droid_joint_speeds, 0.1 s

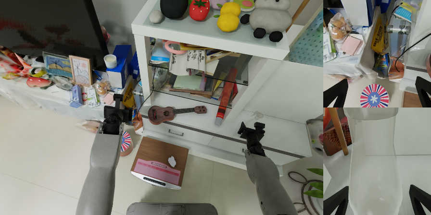R joints 2 -14 -6 61 -18 12 -2, 585 -464 427, 92 -26 -29, -28 -96 -1, 78. L joints -5 8 -1 -98 -1 41 -1, 600 278 576, 79 8 -61, -2 -99 -15, 89. Torso joints -485. Base. Camera 162 59 1290, 53 0 -85, 1 -100 0

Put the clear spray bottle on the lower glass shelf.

[0.00, 0.00, 0.00, 0.00, 0.00, -0.03, 0.00, 0.23, 0.00, 0.00, 0.00, 0.00, 0.00, 0.00, 0.00, 0.01, 0.000, 0.000, 0.000, 0.00]
